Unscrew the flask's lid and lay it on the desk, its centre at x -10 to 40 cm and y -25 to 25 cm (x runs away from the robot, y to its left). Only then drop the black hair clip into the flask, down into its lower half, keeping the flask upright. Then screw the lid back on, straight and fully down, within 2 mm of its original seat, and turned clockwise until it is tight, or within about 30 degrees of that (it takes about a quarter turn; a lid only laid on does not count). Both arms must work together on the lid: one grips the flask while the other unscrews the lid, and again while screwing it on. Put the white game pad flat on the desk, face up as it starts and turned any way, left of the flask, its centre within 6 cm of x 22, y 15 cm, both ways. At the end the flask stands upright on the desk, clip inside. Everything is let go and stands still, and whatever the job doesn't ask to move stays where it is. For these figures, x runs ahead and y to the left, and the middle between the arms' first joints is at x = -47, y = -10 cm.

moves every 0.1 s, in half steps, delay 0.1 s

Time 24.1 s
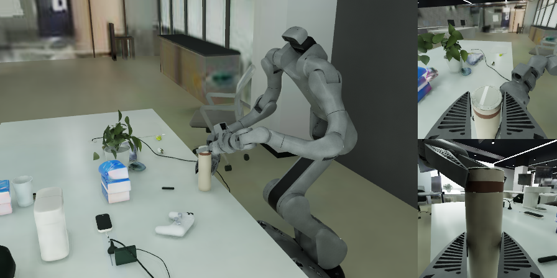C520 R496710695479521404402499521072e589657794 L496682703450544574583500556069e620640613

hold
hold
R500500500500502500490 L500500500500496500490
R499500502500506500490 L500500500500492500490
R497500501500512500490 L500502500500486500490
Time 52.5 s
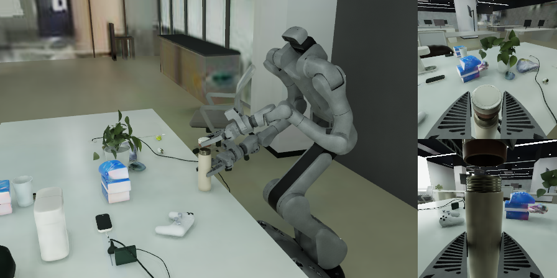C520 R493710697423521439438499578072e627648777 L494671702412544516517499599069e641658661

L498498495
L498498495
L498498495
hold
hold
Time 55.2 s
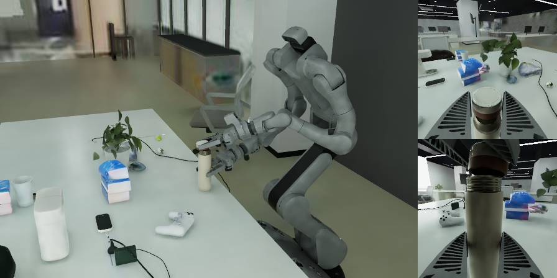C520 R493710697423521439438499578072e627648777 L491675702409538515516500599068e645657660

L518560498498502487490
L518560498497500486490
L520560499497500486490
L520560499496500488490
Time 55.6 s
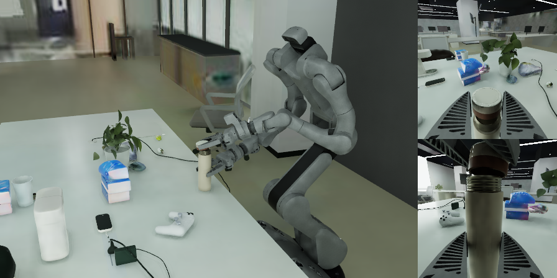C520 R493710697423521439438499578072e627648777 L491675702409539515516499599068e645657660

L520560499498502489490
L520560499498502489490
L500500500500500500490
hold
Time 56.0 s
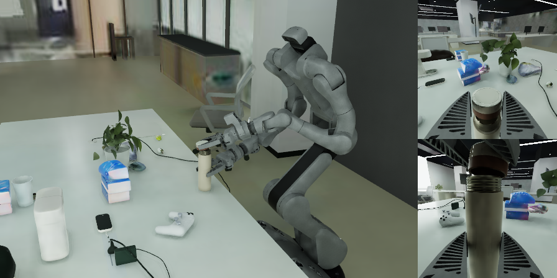C520 R493710697423521439438499578072e627648777 L491675702409538515516500599068e645657660

L502496501
L502496501
hold
hold
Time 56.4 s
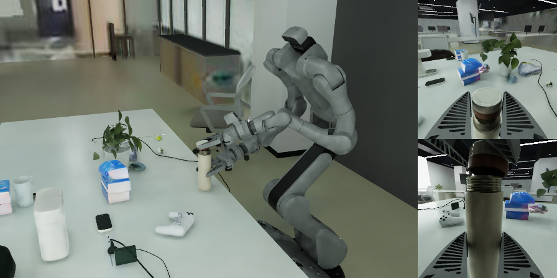C520 R493710697423521439438499578071e627648777 L491674702409539515516500599068e645657660

hold
L503498499501502503490
L503498499502504507490
L508498503502508511490
L511500504503510516490
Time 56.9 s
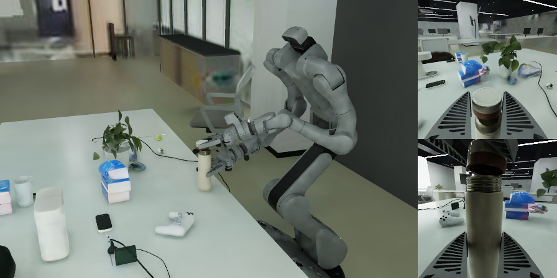C520 R493710697423521439438499578071e627648777 L491673701408534517518500598068e648656657

L515500505504512518490
L517500506504512518490
L513502505502508511490
L507504505502504505490
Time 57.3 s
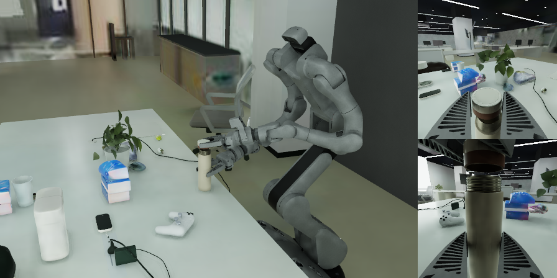C520 R493710697423521439438499578071e627648777 L493672701405523523524501597068e654653651

L503502503
hold
hold
hold
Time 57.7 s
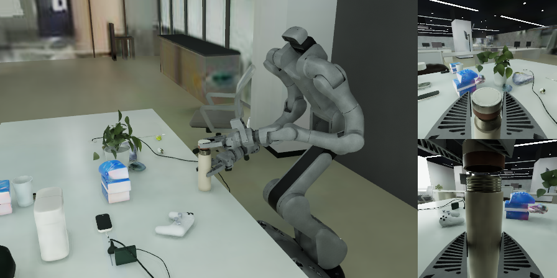C520 R493710697423521439438499578071e627648777 L493673702405522524524500597068e655652651

hold
hold
hold
L500504500
L502508501
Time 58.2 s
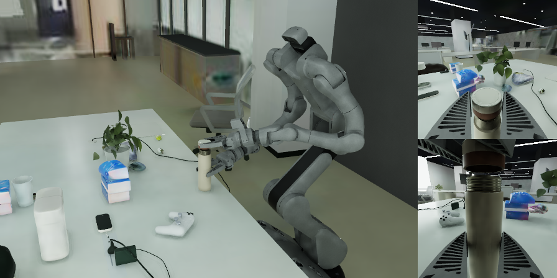C520 R493710697423521439438499578071e627648777 L494673702405522524525500597068e655652650

L502514501
L500518500
L500522500
L500522500
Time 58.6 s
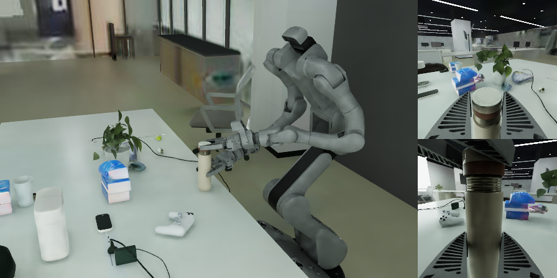C520 R493710697423521439438499578071e627648777 L494676702406522524525500597068e655652650

L500518500
L500514500
L498512499
L500514500
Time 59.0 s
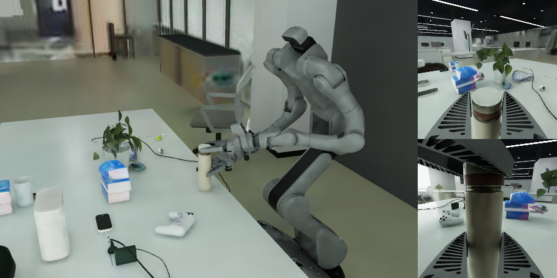C520 R493710697423521439438499578071e627648777 L494679702405522524525500597068e655652650

L500512500
L500512500
L500510500
L500506500
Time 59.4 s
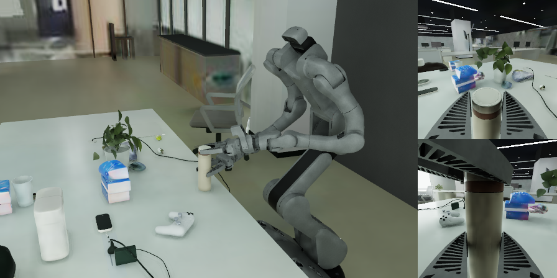C520 R493710697423521439438499578071e627648777 L494681702405522524525500597068e655652650

L500506500
L500506500
L500506500
L500506500
L500506500
L500506500
L500506500
L500506500
L500506500
L500506500
L500506500
R500500500500496500490 L500506500499504497490
R500500500500492500490 L500506500499508497490
R501500496502488501490 L502506501499512497490
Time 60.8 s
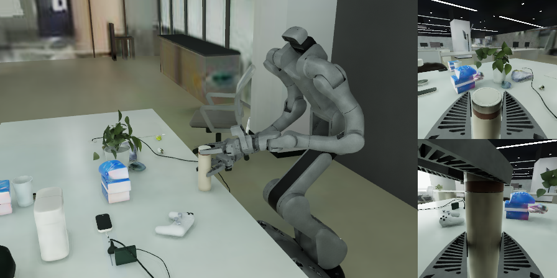C520 R493710697424521439437500578071e626649778 L494681702406522526526500596068e654652649

R501500496502486501490 L502504501498514499490
R501500496500486500490 L502504501498516499490
R501500496500486500490 L501504503500516500490
R501500496500486500490 L501504503500516500490
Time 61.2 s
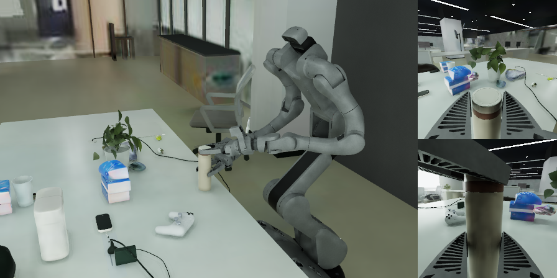C520 R493710697429521433431499572071e624650781 L494681702409522535535500593068e653651644

R501500496500484500490 L502504501498516499490
R501500496500484500490 L502504501498518499490
R499500496500484500490 L501504503499518497490
R501500496500480500490 L501502503498520499490
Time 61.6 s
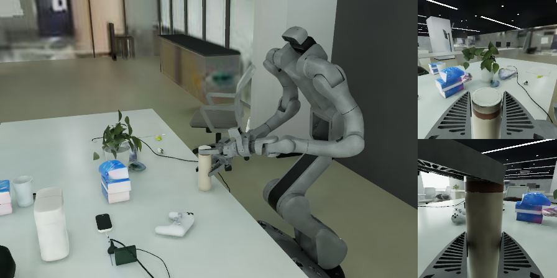C520 R494710697436521426425499566071e619651785 L494681703413522545546500589068e650650637

R501500496500478500490 L501502503498524499490
R501500496502476501490 L501502503500528500490
R501500496502474501490 L501500503500530500490
R501500496500474500490 L503502503498530499490
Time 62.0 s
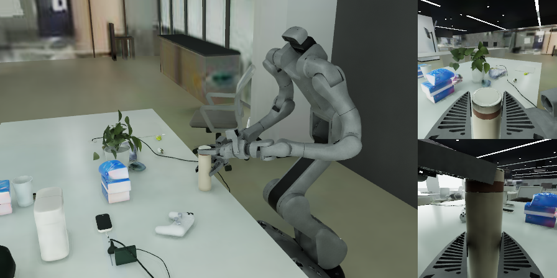C520 R494710696447521418416499554071e612653790 L494681703422522559560500580068e644649630

R501500496500474500490 L503502503498530499490
R501500496502474501490 L503502503498530499490
R503500499502474501490 L503502503498532499490
R503500499500474500490 L503500503500530500490
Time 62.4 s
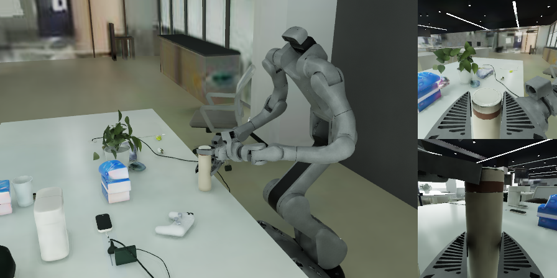C520 R495710695462521410408500539071e602655794 L495681703435522573575500566068e634647622

R501500498500474500490 L503500503500528500490
R499500497502486501490 L502502501498516499490
L502500501498506499490
L504502501
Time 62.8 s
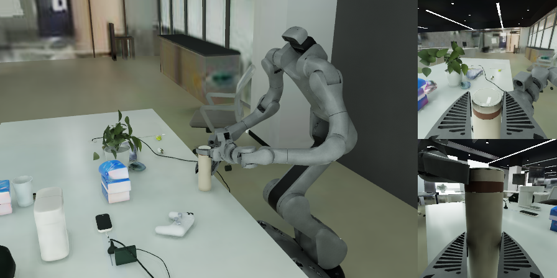C520 R496710695474521406404500527071e594657795 L495681703446522581584500555068e625645619

L503502503
L503502503
L503502503
L504502501
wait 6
R500500500500500500524 L503500503500502500526
R500500500500500500524 L501500503500502500526
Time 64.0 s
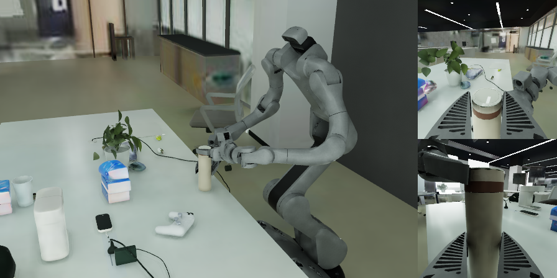C520 R496710695474521406404499527072e593657795 L495681704447523582584500555069e625645618

R500500500500500500522 L501500503500500500525
L497498497499498502505
L497498497
L497500497
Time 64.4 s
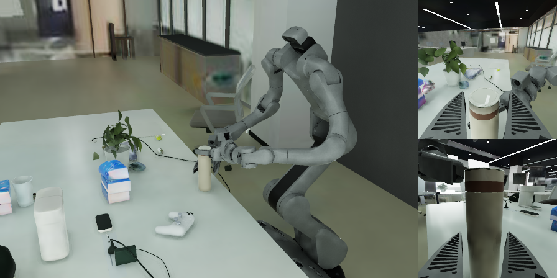C520 R496711695474521406404499527093e593657795 L496681704448523582584500554092e625645618

hold
R502492513 L504490489
R507486528 L511480481498500499500
R515478548498500499505 L523470472497500497505
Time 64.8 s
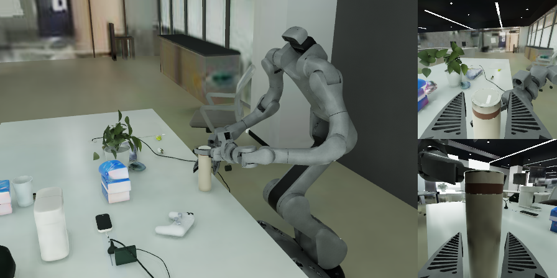C520 R495709696474521406404499527093e594656796 L496679702447523581584501555092e626644618

R522478552498498499505 L528468470498502495505
R524480547 L528472474
R523482538 L524478481499502497500
R521484531 L522484487
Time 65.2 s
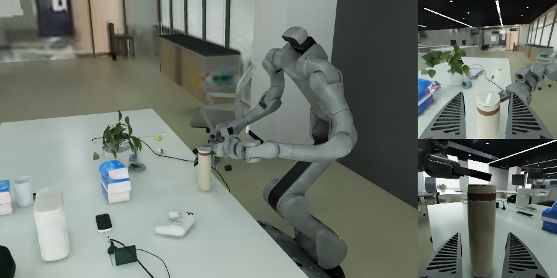C520 R497705707473521406404498527097e597653802 L500673695447525581584501555096e630640613

R518486526 L519486490499500496500
R516488521 L516488491
R514490515 L513490494
R512490513 L510494495
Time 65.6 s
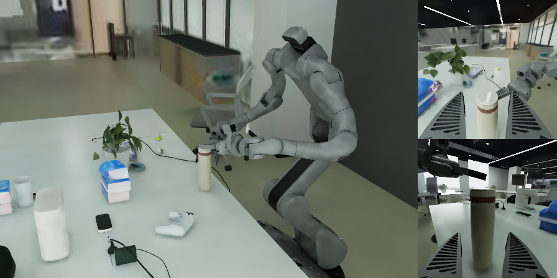C520 R499704710473521406404499527097e599652805 L502670693447527581584501555096e633638612

R511490510 L510494497
R511492510 L510494497501502498500
R511492510 L510494497
R509490510 L510492497
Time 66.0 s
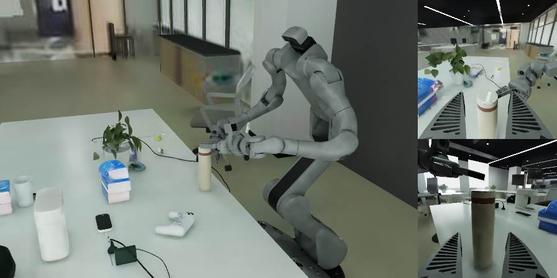C520 R499703713473521406404499527097e600651806 L503669691447527580584501555096e634637611

R510492508 L509494499
R509494505 L508498503
R508496503 L505500504
R506496500 L505500504
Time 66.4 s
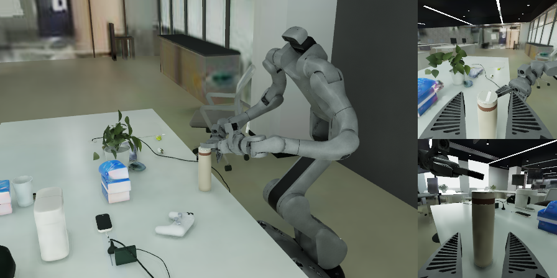C520 R500702714473521406404499527097e600650807 L504668691447527581584500555096e634636611

R506496500 L505500504
R506496500 L503500503
R504496501
hold
hold
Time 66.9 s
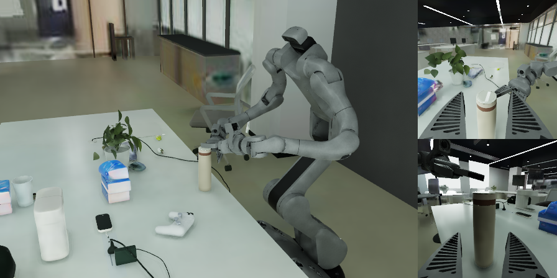C520 R500702714474521406404499527097e600650807 L504668691448527581584500554096e634636611

hold
hold
hold
hold
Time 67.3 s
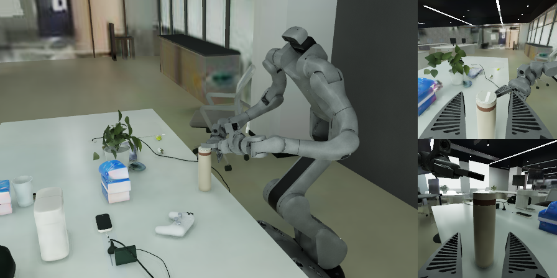C520 R500701714474521406404499526097e600650807 L504668691448527581584500554096e634636611

hold
hold
hold
hold
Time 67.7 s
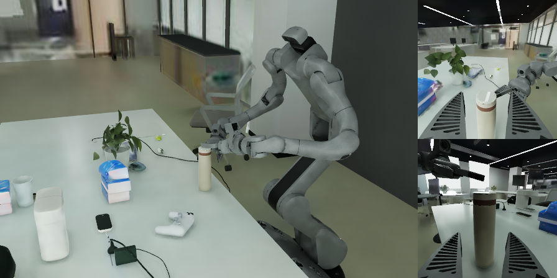C520 R501701714474521406404499526097e600650807 L504668691448527581584500554096e634636611

hold
hold
hold
hold
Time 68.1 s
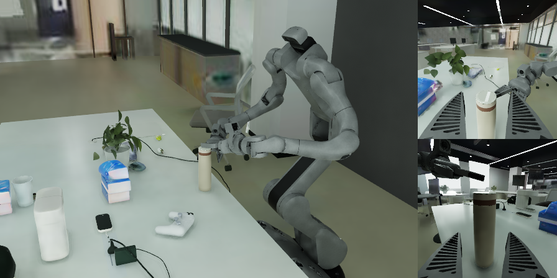C520 R501701714474521406404499526097e600650807 L504668691448527581584500554096e634636611

done
